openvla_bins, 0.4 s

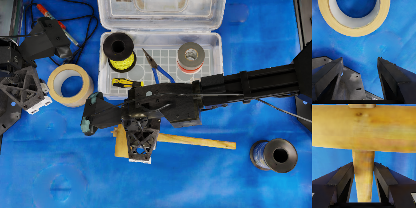R -23 77 603, 2 37 93, 11 -92 36, 21. L -266 -39 555, -1 21 98, 56 81 -17, 35. Camera 678, 0 -21 -98

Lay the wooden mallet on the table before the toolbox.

118 133 155 127 127 118 0 128 128 128 128 128 128 146
